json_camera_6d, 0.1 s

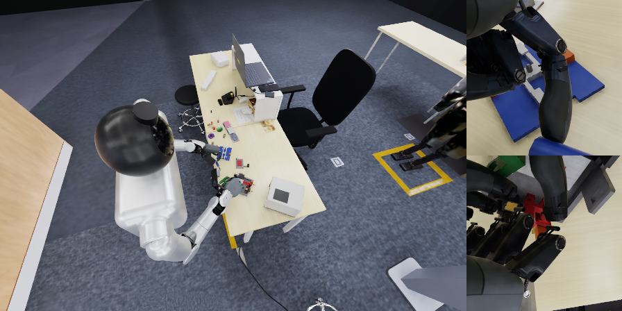R -43 157 1062, -31 9 95, 73 -61 30, 12, tips 22 91 50, 6 134 127, -22 87 78, -43 102 82, -63 120 75. L -114 40 1209, 18 80 57, -91 35 -22, 11, tips 20 -60 64, 13 -124 131, -18 -101 59, -38 -117 63, -56 -130 67. Camera 1081, 0 -56 -83
{"right": {"position": [-0.043, 0.157, 1.062], "rotation": [-0.606, -0.785, -0.128, 0.732, -0.614, 0.295], "gripper": 0.012, "thumb": [0.022, 0.091, 0.050], "index": [0.006, 0.134, 0.127], "middle": [-0.022, 0.087, 0.078], "ring": [-0.043, 0.102, 0.082], "little": [-0.063, 0.120, 0.075]}, "left": {"position": [-0.114, 0.040, 1.209], "rotation": [0.373, 0.478, -0.795, -0.911, 0.352, -0.216], "gripper": 0.011, "thumb": [0.020, -0.060, 0.064], "index": [0.013, -0.124, 0.131], "middle": [-0.018, -0.101, 0.059], "ring": [-0.038, -0.117, 0.063], "little": [-0.056, -0.130, 0.067]}}

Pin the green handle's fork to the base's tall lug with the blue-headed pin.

{"right": {"position": [-0.044, 0.147, 1.064], "rotation": [-0.630, -0.762, -0.150, 0.703, -0.642, 0.307], "gripper": 0.000, "thumb": [0.022, 0.090, 0.050], "index": [0.006, 0.134, 0.127], "middle": [-0.022, 0.086, 0.078], "ring": [-0.043, 0.102, 0.082], "little": [-0.063, 0.120, 0.075]}, "left": {"position": [-0.113, 0.040, 1.205], "rotation": [0.326, 0.491, -0.808, -0.931, 0.317, -0.183], "gripper": 0.000, "thumb": [0.020, -0.060, 0.064], "index": [0.013, -0.125, 0.131], "middle": [-0.018, -0.101, 0.059], "ring": [-0.038, -0.117, 0.063], "little": [-0.056, -0.130, 0.067]}}
